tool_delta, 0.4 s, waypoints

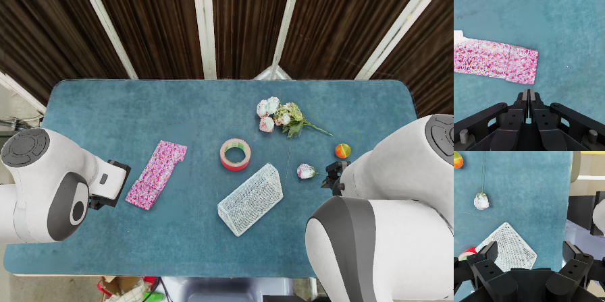R 213 548 81, -2 100 -3, 0 -3 -100, 85. L -297 693 150, 1 100 2, -27 2 -96, 1. Camera 851, 0 94 35, 100 0 0

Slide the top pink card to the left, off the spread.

L488484558498499512499
